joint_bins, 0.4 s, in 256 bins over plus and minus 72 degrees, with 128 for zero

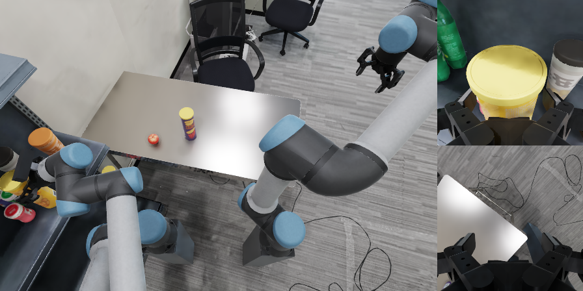R joints -225 -85 65 -70 -90 17, 452 -512 514, 0 0 -100, -88 -47 0, 85. L joints -163 -138 138 -101 -31 -77, 91 638 388, -15 85 -50, 99 17 0, 85. Camera -160 -2 1124, 49 1 -87, 2 -100 0

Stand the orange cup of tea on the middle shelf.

128 128 128 128 128 128 255 112 123 118 172 128 95 254
